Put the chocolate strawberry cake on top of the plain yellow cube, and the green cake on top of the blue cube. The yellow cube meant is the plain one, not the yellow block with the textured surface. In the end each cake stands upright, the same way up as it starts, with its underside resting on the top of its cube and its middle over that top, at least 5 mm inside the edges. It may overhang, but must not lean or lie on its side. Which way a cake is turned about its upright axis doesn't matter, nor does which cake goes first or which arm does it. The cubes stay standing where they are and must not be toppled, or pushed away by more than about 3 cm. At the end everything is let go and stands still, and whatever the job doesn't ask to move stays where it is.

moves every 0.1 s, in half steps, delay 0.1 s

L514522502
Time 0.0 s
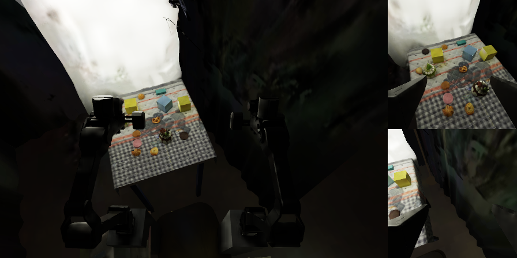C557 R556670376501564577600500498087 L434668375504562579600498497086

L528542504498502501500
L543570509496504501500
L553582510496506501500
L559596512496508501500
L561596512494508500500
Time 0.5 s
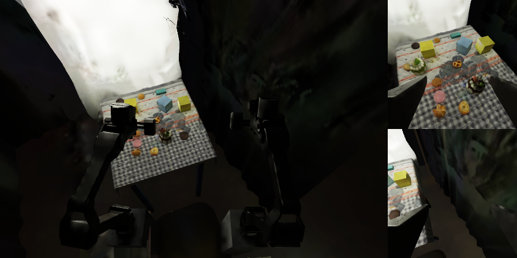C557 R556670376501564577600500498086 L443683377506564577600499493086

L561596512494508500500
L562596510495506503500
L557590511495506503500
L553584510496504501500
L541564508
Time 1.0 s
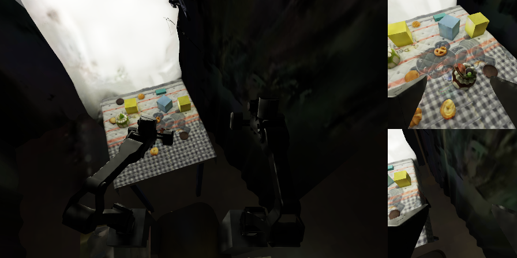C557 R556670376501564577600500498086 L458706379510568573599500487086

L532548506498502499500
L514522502
L504506501
hold
hold
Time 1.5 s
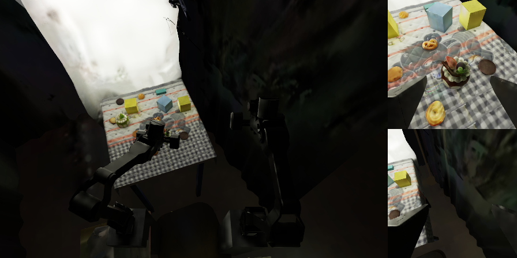C557 R556670376501564577600500498086 L463714380511569572599499486086

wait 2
L503518511
L506536523
L505554533
L505562537502502501500
L504558535
L505550531
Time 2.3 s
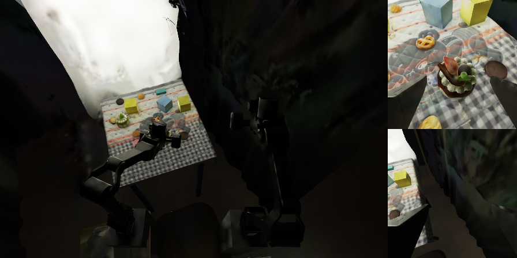C557 R556670376501564577600500498086 L464725387511568572599499485086

L503536524499500502491
L501526517500500500491
L501512509500500500460
L501506502500500500460
L502500501500500500467
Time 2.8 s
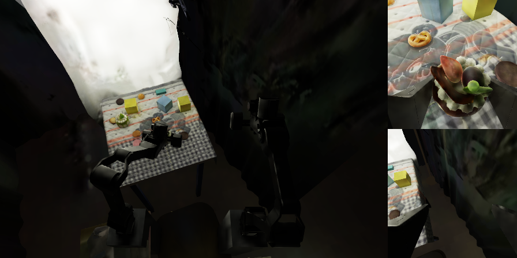C557 R556670376501564577600500498086 L465732392511568572599500485057

L501502498500500500480
L500502500500500500480
L498502499500500500480
hold
L486490512
L472478525
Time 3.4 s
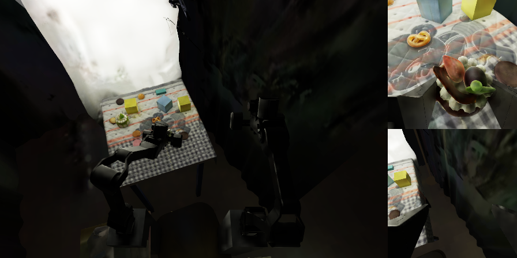C557 R556670376501564577600500498086 L465732392511568572599500485051

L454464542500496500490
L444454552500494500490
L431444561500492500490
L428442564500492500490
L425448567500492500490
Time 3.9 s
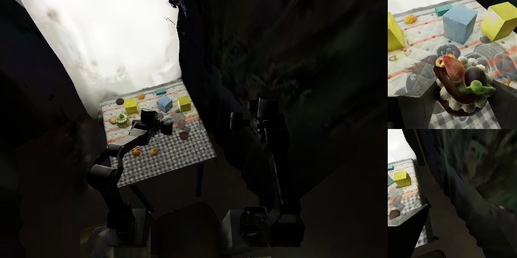C557 R556670376501564577600500498086 L451722404508568573600499490051

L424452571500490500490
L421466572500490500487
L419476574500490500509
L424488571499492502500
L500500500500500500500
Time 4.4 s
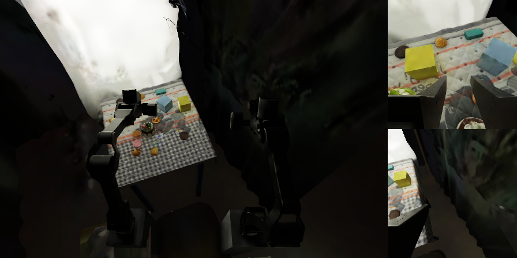C557 R556670376501564577600500498086 L431713422501568573600499499031

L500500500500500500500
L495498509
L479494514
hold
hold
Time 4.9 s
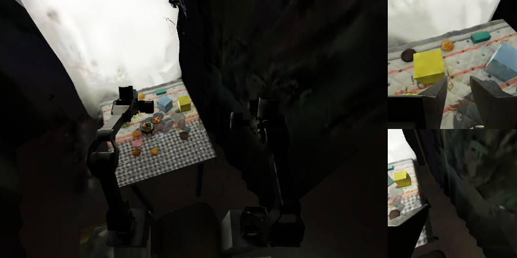C557 R556670376501564577600500498086 L430713424500569573600500499030

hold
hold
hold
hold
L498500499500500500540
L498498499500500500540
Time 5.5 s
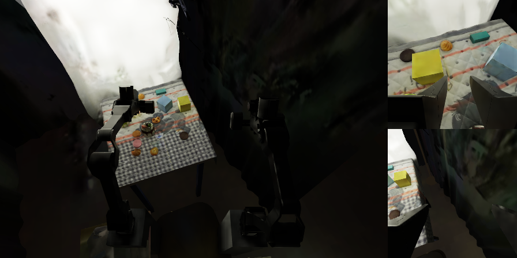C557 R556670376501564577600500498086 L430713424501569573600500499037

L500500500500500500540
L500498500500500500521
L500500500500500500508
hold
hold
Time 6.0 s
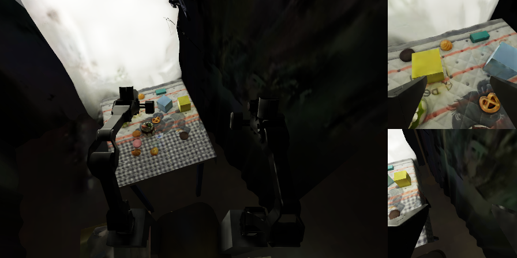C557 R556670376501564577600500498086 L430713424501569573600500499085

L506496479500504500500
L513494456498506499500
L522492429498512501500
L524490413498518501500
L525488403496520501500
L528488400496522501500
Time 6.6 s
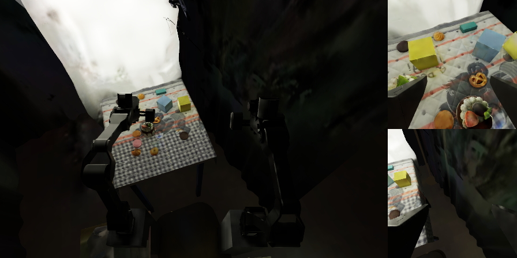C557 R556670376501564577600500498086 L434710409507570571599500490085

L528502408498518501500
L525516418498516499500
L516530448498508499500
L506534475
L500520492
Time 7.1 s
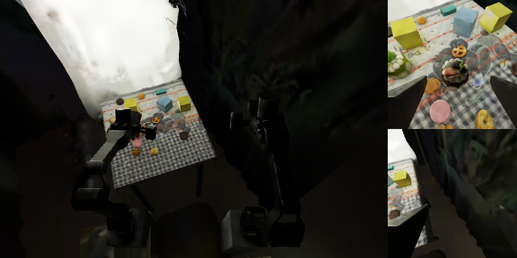C557 R556670376501564577600500498086 L439713390517571568597499478085

L501508496
hold
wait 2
L503520511
L503536524
L505554533
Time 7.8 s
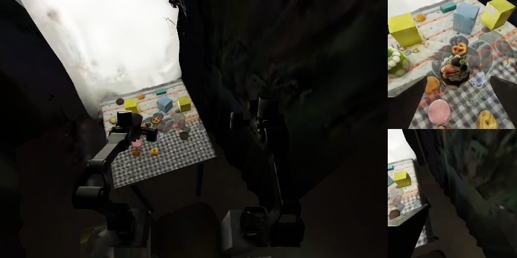C557 R556670376501564577600500498086 L440717391516571569597499477085

L505560537
L508558536
L507550533
L505534525500500500491
L503524518500500500491
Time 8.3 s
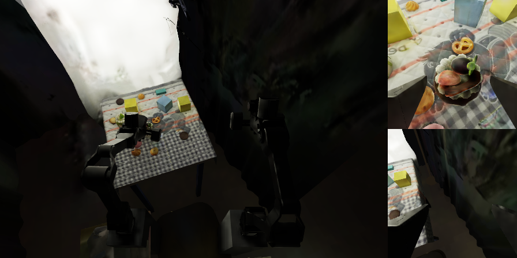C557 R556670376501564577600500498086 L441730399516571568597499477082

L503512509500500500460
L501506504500500500460
L499500502500500500467
L499500502500500500481
L502500501500500500481
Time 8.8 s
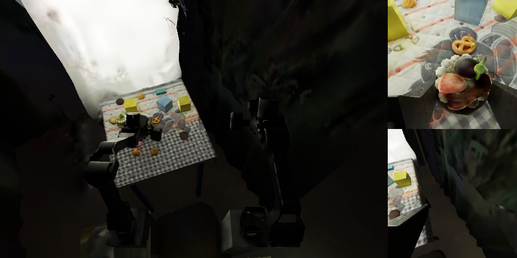C557 R556670376501564577600500498086 L442733401516571568597500478050

L500500500500500500481
hold
L496482505
L493462510
L483438520502496501490
L479424527500492500490
L465426548500488500490
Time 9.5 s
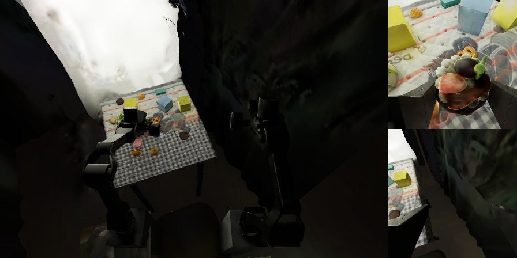C557 R556670376501564577600500498086 L440724404515571568598499479050

L452432563500486500490
L440458574500486500490
L441478578500486500490
L442494574500488500490
L447496570500490500490
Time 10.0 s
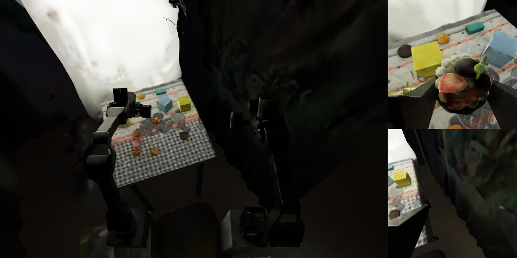C557 R556670376501564577600500498086 L427713421507571570600500490050

L454502563500492500490
L458504556500492500490
L465508546
L469512539
L479518527
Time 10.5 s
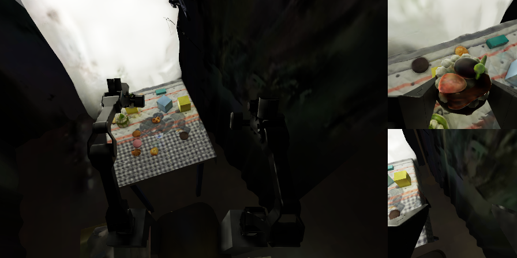C557 R556670376501564577600500498086 L416715435503572570600499497050

L485520521
L493516510
L496512505
L499506502
hold
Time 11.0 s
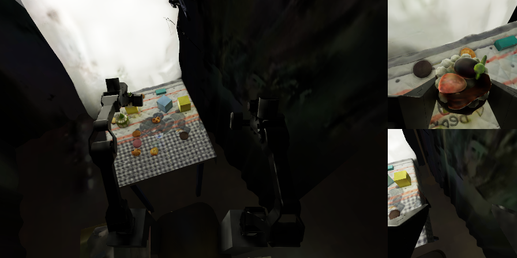C557 R556670376501564577600500498086 L414718438503572570600499497050

hold
hold
hold
L501500498500498500537
L501498498500498500537
L498498499500498500530
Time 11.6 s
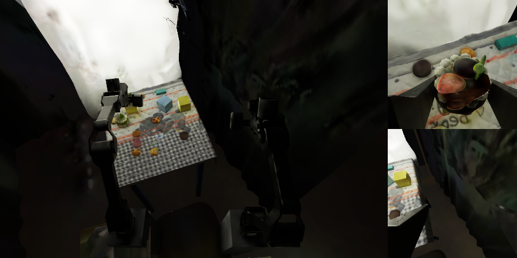C557 R556670376501564577600500498086 L414719438503572570600499497067

L499498502502500501508
hold
hold
hold
hold
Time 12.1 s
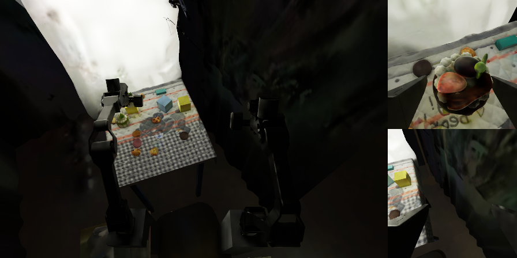C557 R556670376501564577600500498086 L414719438502571570600500497085

L499494477500496500500
L499490456500494500500
L497490441504480501500
L495492436506470502500
L493498439506464500500
L492502443506466500500
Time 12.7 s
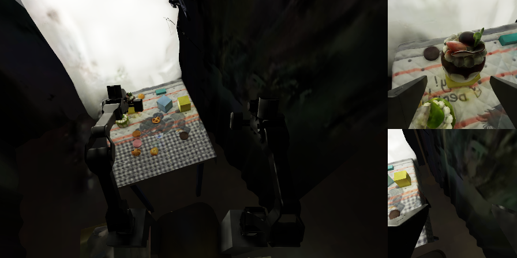C557 R556670376501564577600500498086 L413717426491570571599500513085

L495504446506466502500
L495506446506466502500
L494510446506466502500
L493514441506466500500
L493512448506472502500
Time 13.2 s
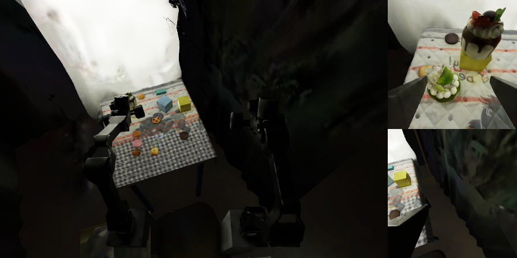C557 R556670376501564577600500498086 L412718412469566568591501541085

L493510456504478501500
L497506476502490501500
L499502491
hold
hold
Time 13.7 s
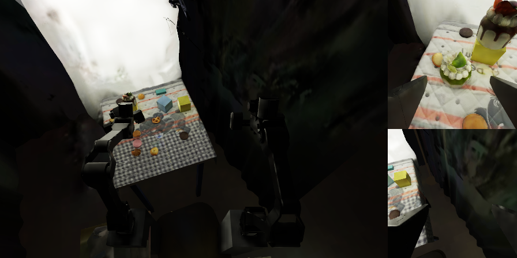C557 R556670376501564577600500498086 L411720405460564565585500552085

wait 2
L494516513
L489530524
L484542533502500501500
L481546536
L481544534
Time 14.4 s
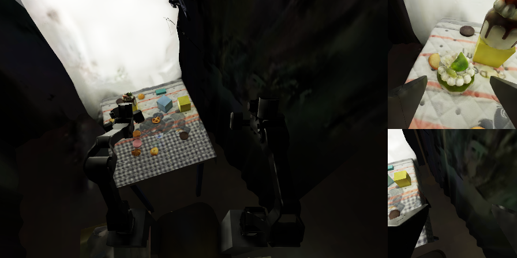C557 R556670376501564577600500498086 L408726410460564566585500552085

L483540528
L487528521502500501491
L491520516500500500491
L495510509500500500460
L499504504500500500460
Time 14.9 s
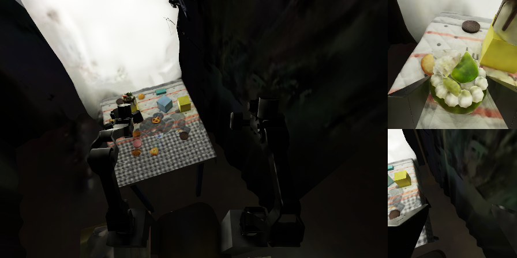C557 R556670376501564577600500498086 L405734415460563566585500552067

L500502500500500500468
L500500500500500500481
L501502498500500500481
L500502500500500500481
hold
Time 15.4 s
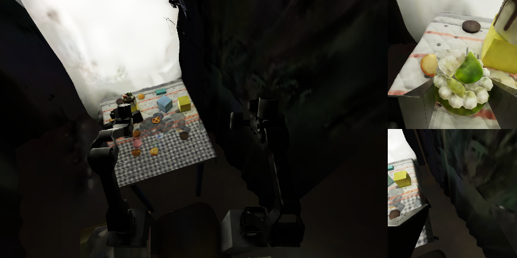C557 R556670376501564577600500498086 L404734415460563566585500552050

L504480493
L511460485
L523432478500510500490
L530416476500516500490
L557420499500522500490
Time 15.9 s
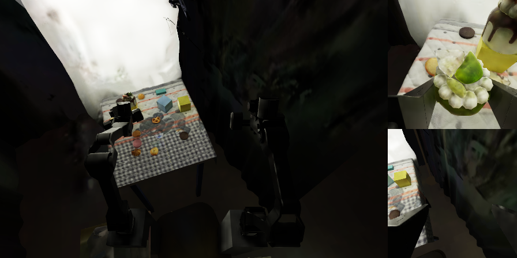C557 R556670376501564577600500498086 L408724412462563567587500549050

L579434522500524500490
L596462548500528500490
L596482561502530501490
L597498567500530500490
L597498567500528500490
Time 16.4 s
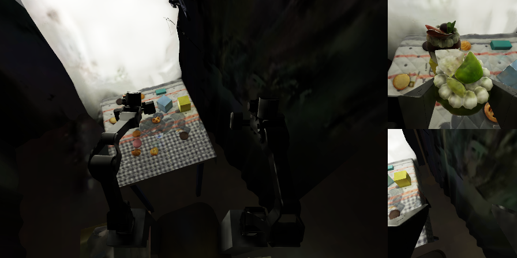C557 R556670376501564577600500498086 L429714421479563574596500527050

L590498563500526500490
L582500559500522500490
L572500551500518500490
L565502547500514500490
L553508537500510500490
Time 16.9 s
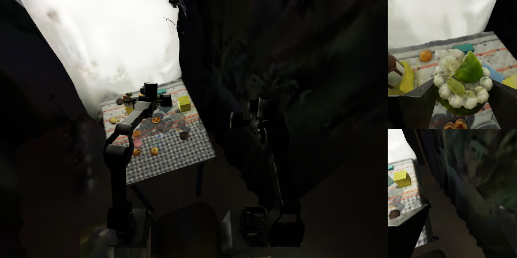C557 R556670376501564577600500498086 L449714436494564577600500508050

L546510533
L533518523
L522520517
L512518510
L505512506
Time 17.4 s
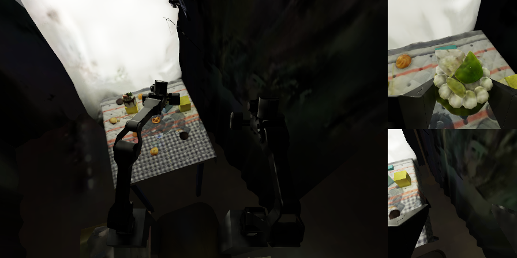C557 R556670376501564577600500498086 L459719442497564577600500504050

L499506502
hold
hold
hold
L500500500500500500537
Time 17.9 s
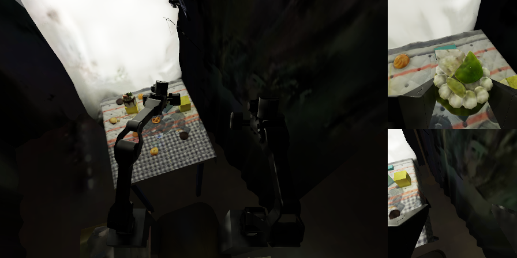C557 R556670376501564577600500498086 L459719442497564577600500504050

L500498500500500500537
L500498500500500500530
L500498500500500500508
L501490482
L502478465
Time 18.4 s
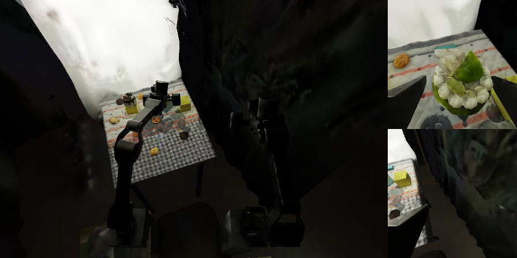C557 R556670376501564577600500498086 L459719442497564577600500504086

L499462443
L495452427500504500500
L485448418498512501500
L478446414496518501500
L470452420494520500500
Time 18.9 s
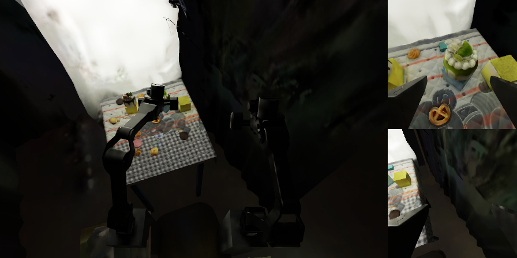C557 R556670376501564577600500498086 L457708426500564576600500500085

L465458424494520500500
L469470443496516501500
L476478455498510501500
L490488478
L498494493
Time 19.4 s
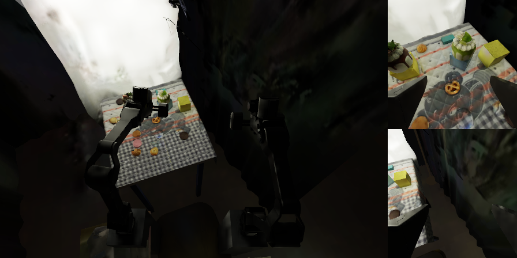C557 R556670376501564577600500498086 L450700411509567573599500487085

hold
hold
hold
hold
hold
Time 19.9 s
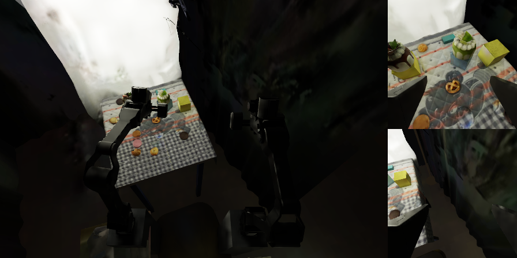C557 R556670376501564577600500498086 L449699411510567573599500487085

hold
hold
hold
hold
hold
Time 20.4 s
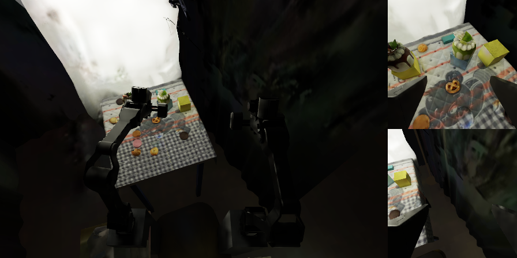C557 R556670376501564577600500498086 L449699411510567573599500487085

hold
hold
hold
hold
hold
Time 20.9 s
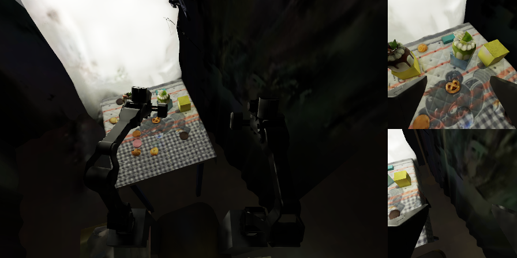C557 R556670376501564577600500498086 L449699411510567573599500487085

done
